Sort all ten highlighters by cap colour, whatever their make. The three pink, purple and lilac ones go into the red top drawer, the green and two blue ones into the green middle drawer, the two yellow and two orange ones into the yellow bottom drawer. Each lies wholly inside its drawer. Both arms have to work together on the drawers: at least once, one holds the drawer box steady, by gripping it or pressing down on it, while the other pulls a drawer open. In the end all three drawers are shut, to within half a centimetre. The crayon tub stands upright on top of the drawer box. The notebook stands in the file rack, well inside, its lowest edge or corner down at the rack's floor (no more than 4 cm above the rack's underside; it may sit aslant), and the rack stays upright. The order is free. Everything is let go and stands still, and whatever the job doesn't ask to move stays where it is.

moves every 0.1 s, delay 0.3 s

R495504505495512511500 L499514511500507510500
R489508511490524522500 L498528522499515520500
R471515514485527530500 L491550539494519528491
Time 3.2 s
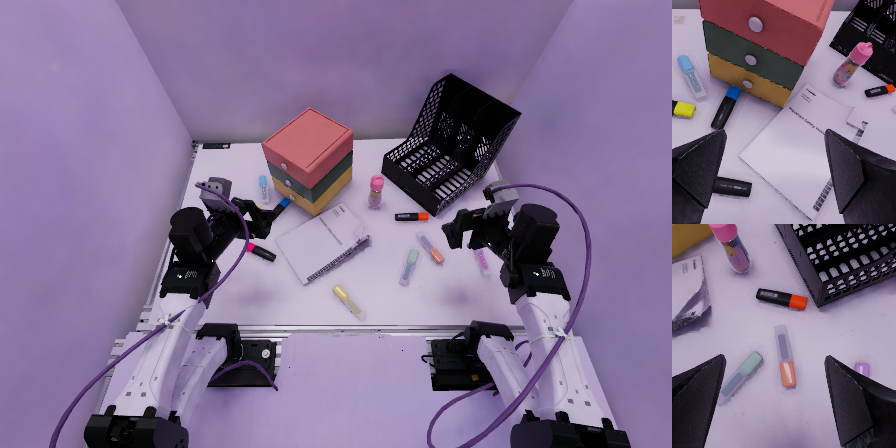C559 R571667347469537587595512529083 L448660351537520591591473469082

R459516516484527534500 L483560550491520531491
R451519517482526536494 L480555558492520530488
R447518517482525538494 L479549561493520529494
R445516517482525539493 L484541558495517523492
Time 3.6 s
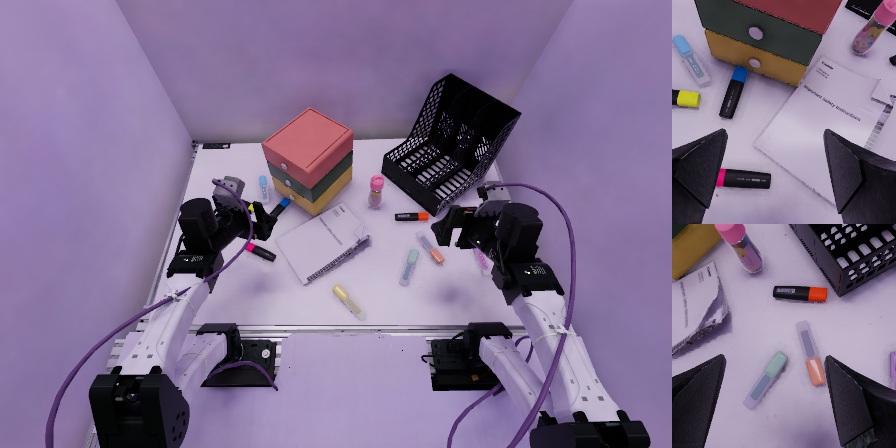C559 R558673348471546584592537512083 L445682361542546578591485460073

R443512518482525540500 L487540553494513518500
R441511518481524540495 L494536535494508510500
R439510518481524540500 L500530521496504504500
R438506520482524539495 L503514510
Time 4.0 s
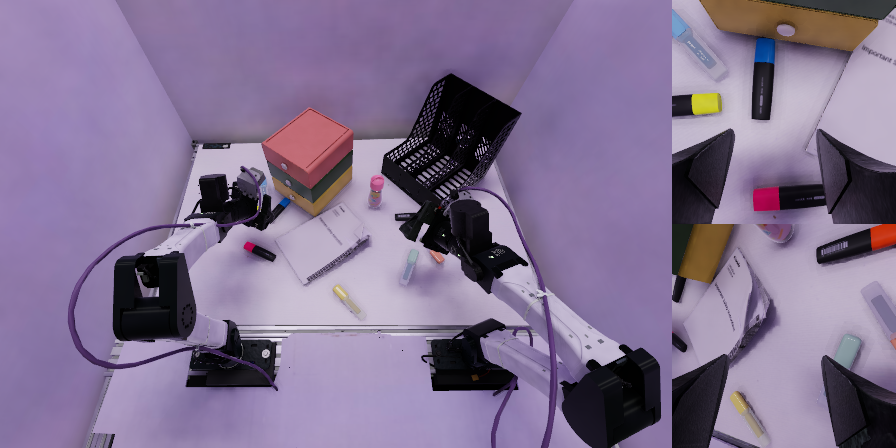C559 R541682349468557576579560488076 L440698376542562566586497449065

R436500523483524540500 L503501509
R442500524488519534500 L502493509504501500500
R447501525492515528500 L503493509504501500500
R467508519497509516500 L503493508503501500500
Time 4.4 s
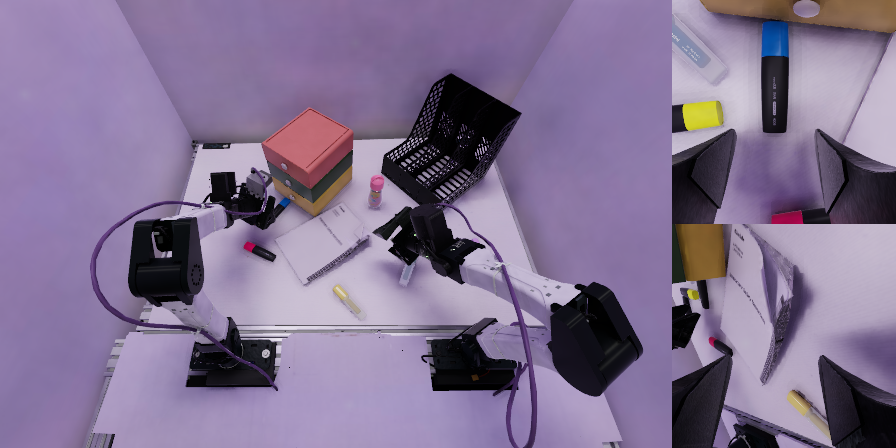C559 R523695348463567564554572456071 L439707379541568561585496447065

R481514514499504506500 L503493508503501500500
R490504512503502503500 L502494507
R493496510504501503500 L501494507
R493489509505501503500 L501495506
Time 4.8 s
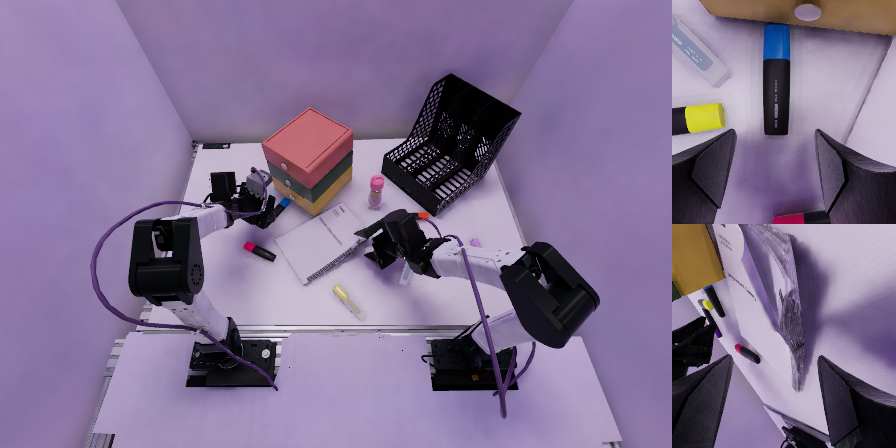C559 R513704351460570560539572442071 L439707379541567561585497447065

R494489508505501503500 L501498503
R495490507504501502500
R495491506504501502500
R496492506503501502500
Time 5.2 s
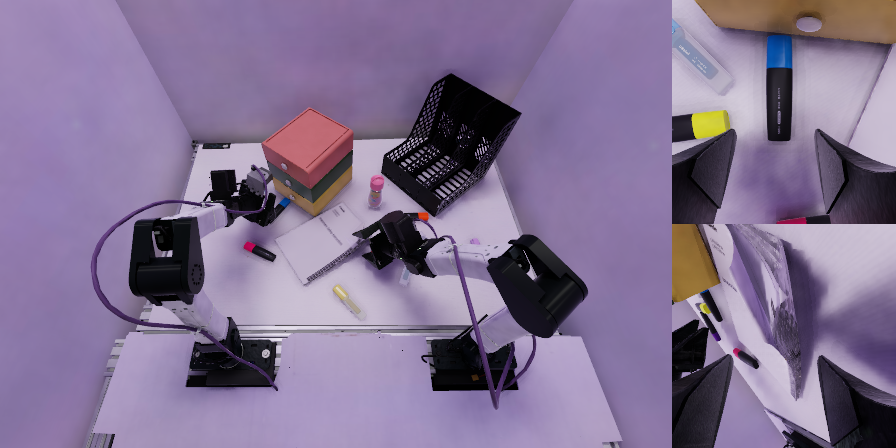C559 R512705352460569560538572443071 L440705381541566563584498447065

R498493505502501501500
R499495505
R500496504
R500496504
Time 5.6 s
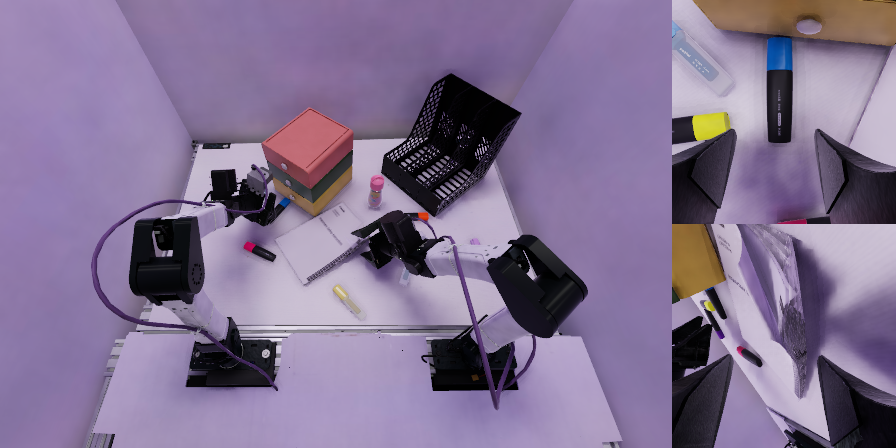C559 R511704352458567561537574444071 L440705381541566563584498446065

R500498502
hold
hold
R502502499
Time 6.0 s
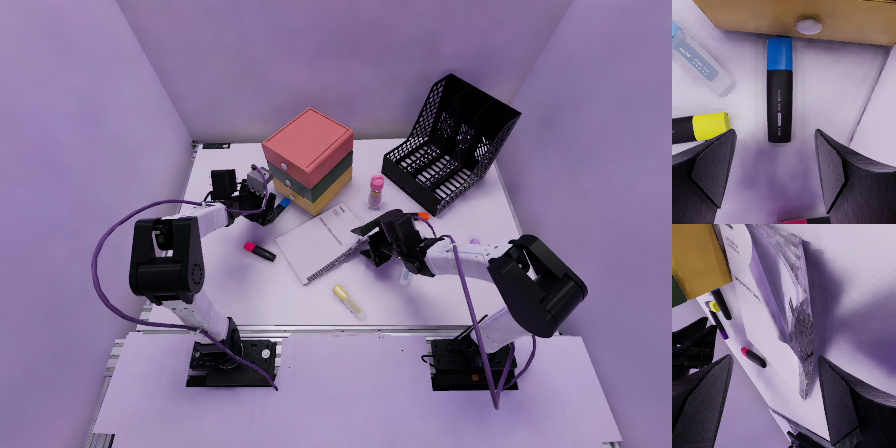C559 R511703353459566562536575445071 L440705381541566563584498446065

R502502499
R501502499
R501502498
R501502498
R501502499
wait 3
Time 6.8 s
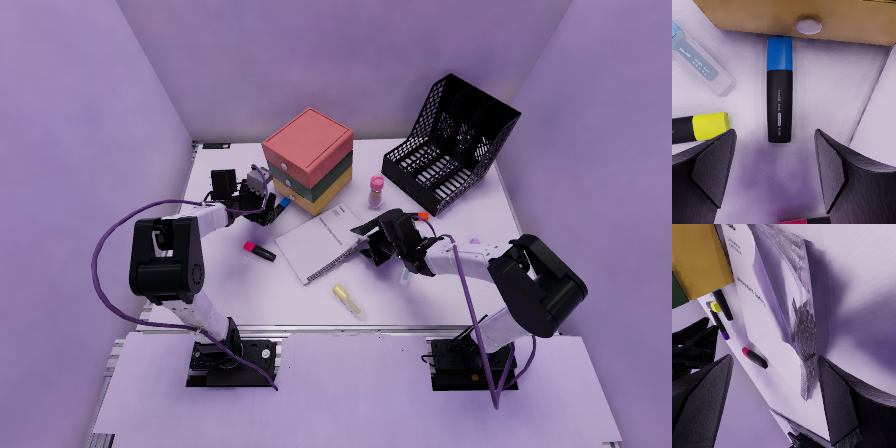C559 R511703353459567562537575444071 L440705381541566563584498446065

R500509500 L502510503501500500500
R499518500 L505519508502501499500
R498526502 L507529509
R498531503 L507536507
R495523508 L506531504500500499500
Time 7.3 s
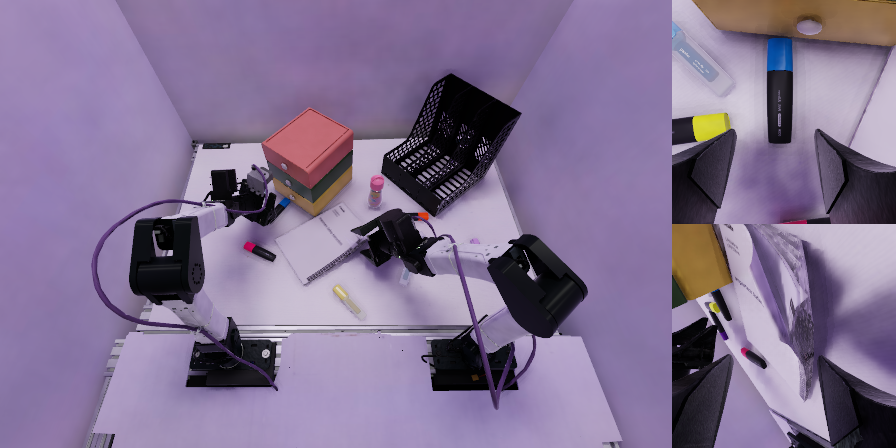C559 R511705354459567562537574444071 L440708383542565563584499446065

R491513514 L505523505
R487503519502500502500 L503511504
R486503520 L501511499498499499500
R487503520 L500512494496498500460
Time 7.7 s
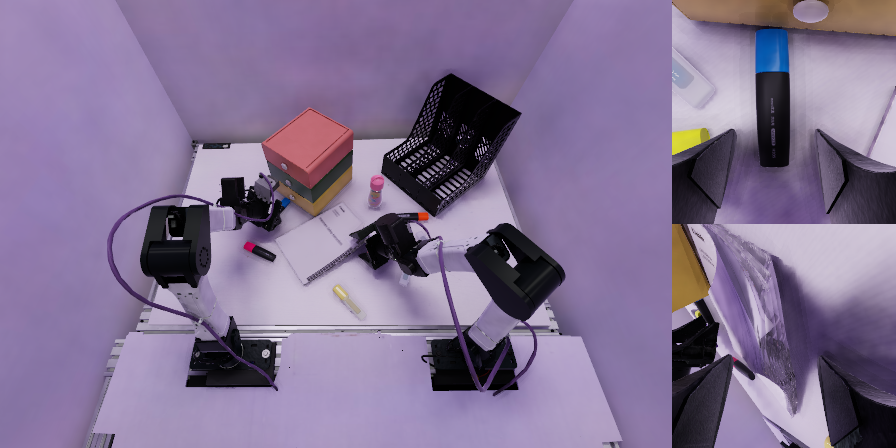C559 R509711356459567562537574443071 L442716385543564563583499444065

R489504520 L499512492495498500460
R493503514 L498512492495498501460
R497503510 L496512493495497501473
R501502504500499500460 L496512493495497501475
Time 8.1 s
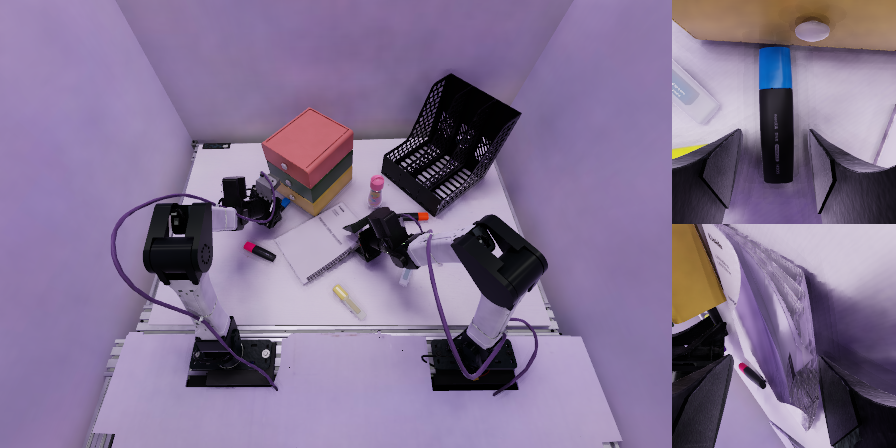C559 R504711361459567562536574444070 L444716386545563564582499443027

R502501503500499500460 L496512493496497501475
R501499504501499500460 L494493489496498501475
R500495505501500502462 L492473485495498501490
R500494506501501503463 L490455481495499501490
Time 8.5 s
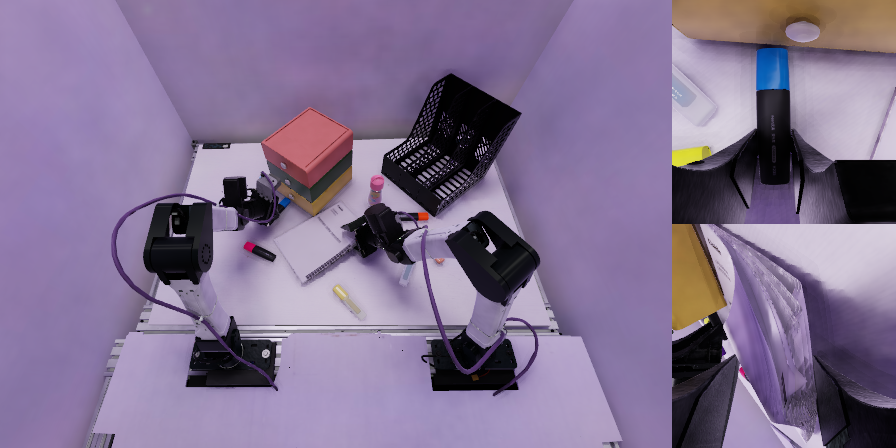C559 R503712362460568561539573443040 L444716386545563564583499444026

R500493506501501503463 L490437481497500500490
R500484505501501503490 L492440493
R501475505501502503490 L494449505507501500490
R504463500500502503490 L498465508507502500490
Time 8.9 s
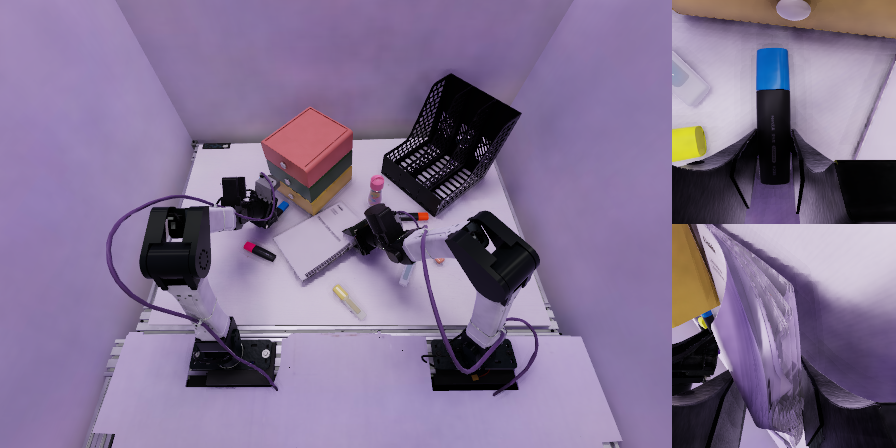C559 R503712362460568561540573444038 L442711378542570558584494446026

R507453494501502504490 L500475507506502499490
R511445487502502504465 L499473510508502500490
R513444481502502504466 L499471513510502500490
R514446479502501504467 L500471514510502500490
